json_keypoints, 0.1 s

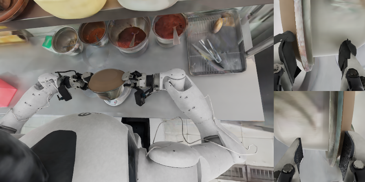R 287 -53 170, 2 100 -3, 62 1 79, 48. L 287 112 169, 2 -100 -3, -62 1 -78, 51. Camera 147 -201 696, 17 15 -97, 2 -99 -15
{"right": {"points": [285.2, -172.8, 173.1, 266.2, -53.3, 143.2, 308.0, -52.4, 196.2]}, "left": {"points": [284.7, 232.1, 172.7, 265.0, 112.6, 141.7, 308.9, 111.8, 197.0]}}

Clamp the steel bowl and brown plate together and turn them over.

{"right": {"points": [278.4, -168.6, 183.6, 255.8, -48.6, 162.1, 301.9, -48.7, 204.5]}, "left": {"points": [278.9, 224.1, 183.4, 254.7, 104.2, 161.1, 302.7, 104.0, 205.1]}}
